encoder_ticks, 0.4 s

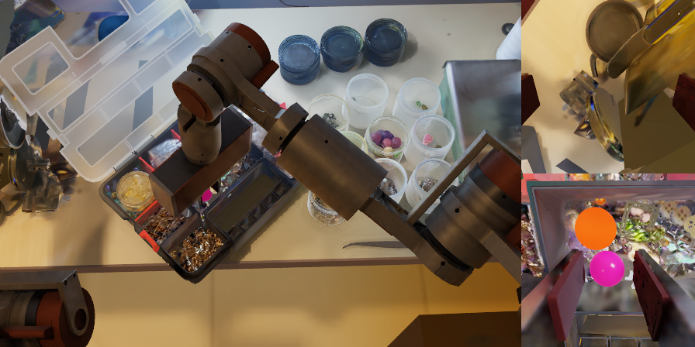R joints 160 -115 -140 -37 40 97 5, 464 80 59, 3 5 -100, 70 -71 -1, 31. L joints -120 -107 85 -103 23 131 -127, 473 414 116, -1 0 -100, 68 73 -1, 84. Camera 63 5 986, 42 -1 -91, -3 -100 0
3867,745,457,1622,2502,3155,2110,31,682,829,3020,882,2304,3536,603,84

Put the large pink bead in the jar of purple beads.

3861,745,463,1622,2493,3154,2106,32,682,829,3020,882,2304,3536,603,84
